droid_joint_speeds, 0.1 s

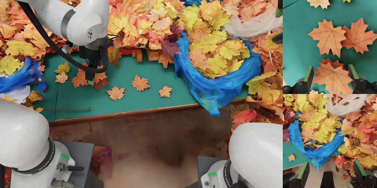R joints -4 -64 -6 -161 -3 126 -6, 347 -358 401, 49 -1 -87, 2 -100 2, 86. L joints -12 10 -2 -150 10 146 -107, 357 227 28, -21 14 -97, 97 -5 -22, 69. Camera -119 -9 703, 52 3 -85, 11 -99 3

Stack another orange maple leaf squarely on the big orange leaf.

[0.00, 0.00, 0.00, 0.00, 0.00, 0.00, 0.00, 0.00, 0.04, 0.01, -0.05, 0.02, 0.01, -0.04, -0.05, 0.33]
